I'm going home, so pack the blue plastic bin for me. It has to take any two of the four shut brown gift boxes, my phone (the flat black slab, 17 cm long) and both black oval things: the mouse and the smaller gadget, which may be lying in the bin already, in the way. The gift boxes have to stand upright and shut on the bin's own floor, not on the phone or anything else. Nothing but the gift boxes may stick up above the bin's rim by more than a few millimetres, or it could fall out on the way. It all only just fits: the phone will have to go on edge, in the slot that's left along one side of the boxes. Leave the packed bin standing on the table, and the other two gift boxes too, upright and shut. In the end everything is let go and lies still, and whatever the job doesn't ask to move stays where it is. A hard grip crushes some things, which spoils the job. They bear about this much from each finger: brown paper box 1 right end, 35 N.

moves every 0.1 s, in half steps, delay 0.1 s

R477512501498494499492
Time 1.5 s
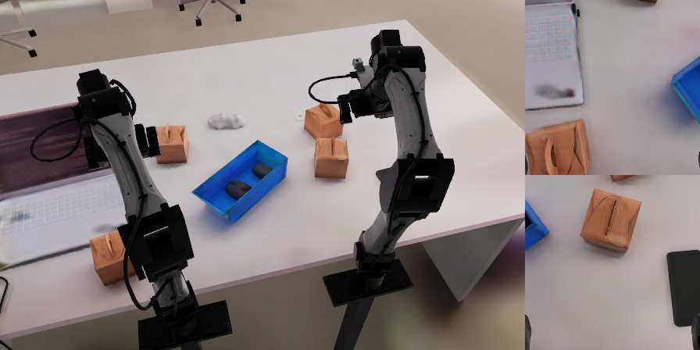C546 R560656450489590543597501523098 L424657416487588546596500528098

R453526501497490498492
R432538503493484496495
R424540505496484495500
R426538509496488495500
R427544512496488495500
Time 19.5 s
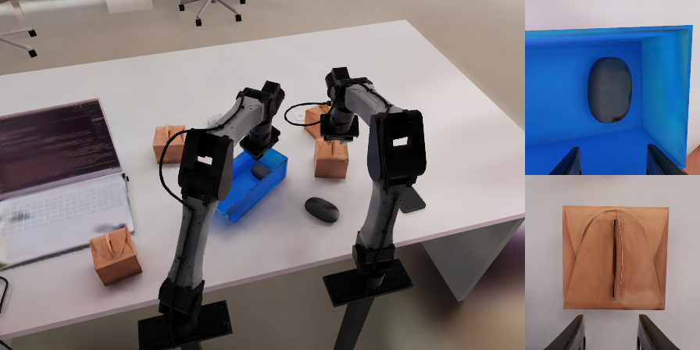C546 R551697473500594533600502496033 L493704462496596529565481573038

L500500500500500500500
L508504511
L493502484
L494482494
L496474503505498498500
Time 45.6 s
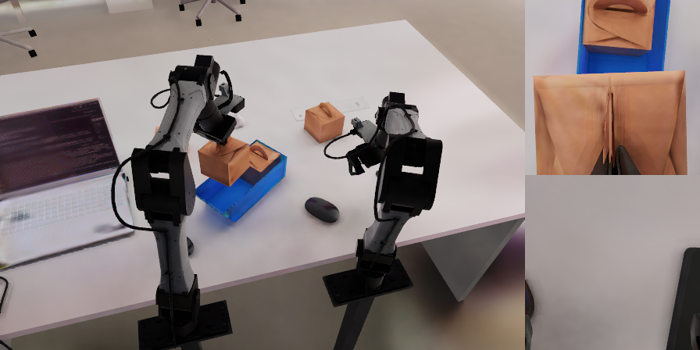C546 R573703453486595529589499546097 L474676449520593530584500445005

R560500463502502505500 L518524513506522497500
R548498467 L516526509505518496500
R543498469502498505500 L512512507505514496500
R544502467499498506500 L512498507505510496500
R556504465498502508500 L509492505505508496500
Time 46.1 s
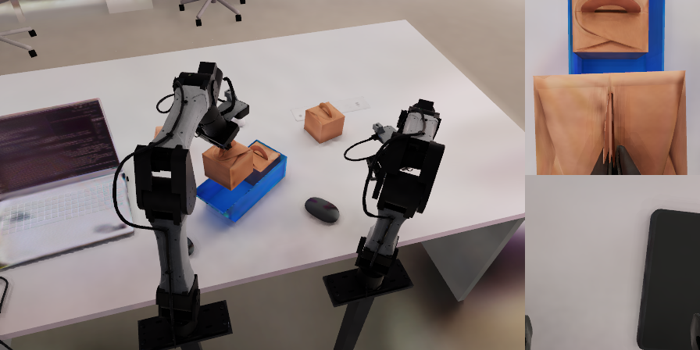C546 R587703448488595531591498541097 L476681451522593529580500440005

R543504472498502508500 L508492502504508497500
R542504478501500507500 L508494502504506497500
R544500483504500505500 L508494502502506497500
R547500485504500505500 L506494501502504497500
R544498488504500505500 L504494500
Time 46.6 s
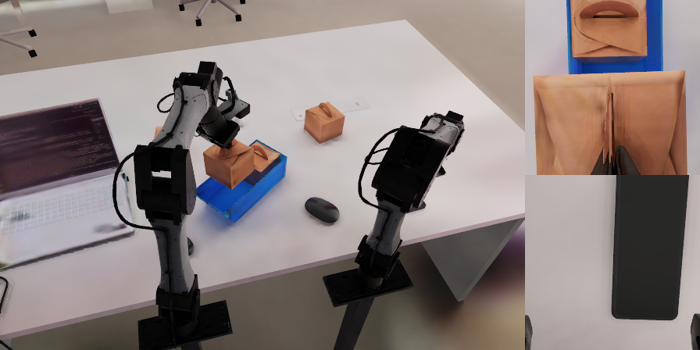C546 R601707441489595528594501534097 L476681451524593530578500438005

R527494497504498505500 L503496499
R516496500505496503500 L502496501
R511498501505498503500 L500496500
R509500500505498503500 L499496502
R509502500504500505500 L499496502
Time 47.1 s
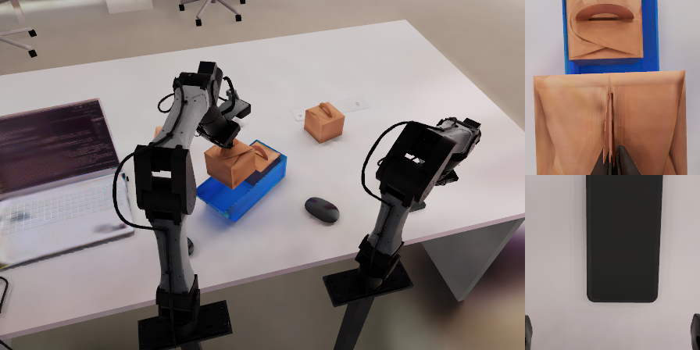C546 R607709439490596528595501532097 L477680451525592530578499437005

R508502502506500506500
R505504503506500506500 L499496502
R505502503507500504500
R503502504504500505500
R496500503504498505500
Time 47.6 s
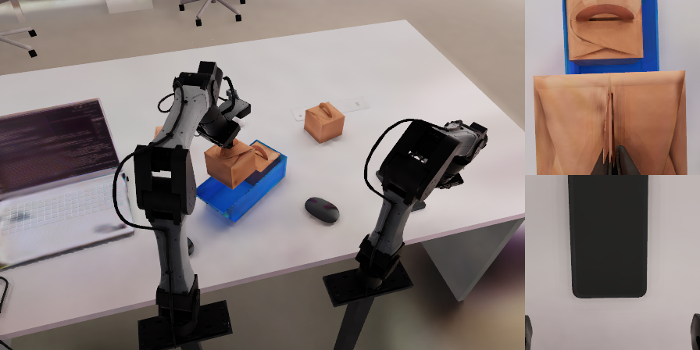C546 R610711439491595528595500531097 L477680451525592530578500437005

R492500502503498506500
R489496503504498505500
R489494503504498505500
R489494503504498505500
R487496502503498506500
